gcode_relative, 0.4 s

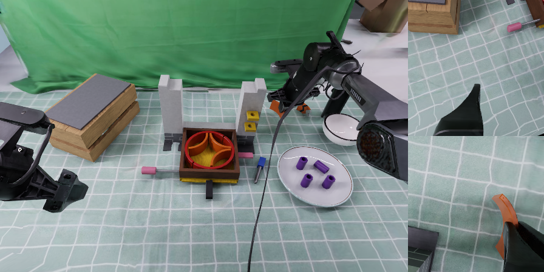R 573 -217 53, 33 6 -94, 20 -98 1, 7. L 222 256 176, 44 -16 -88, -32 -95 2, 83. Camera 12 29 517, 69 -2 -73, 1 -100 3

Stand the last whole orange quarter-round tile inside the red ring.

T1 G91 G1 X3.4 Y2.2 Z99.7 A1.7 B-10.6 C-0.4 S0.0
T2 G91 G1 X47.6 Y-49.1 Z-15.7 A-7.1 B-2.8 C-27.2 S82.3
